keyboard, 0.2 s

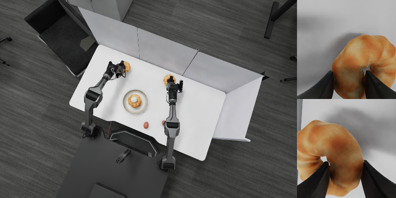R 173 1315 383, 2 91 41, -6 41 -91, 37. L -215 1317 507, 13 94 31, 38 -34 86, 35. Camera 1387, 0 98 20, 100 0 0

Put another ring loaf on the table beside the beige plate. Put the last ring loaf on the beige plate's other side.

R> a8 f1 s11 k1 q1 x4 L> a3 s17 x3
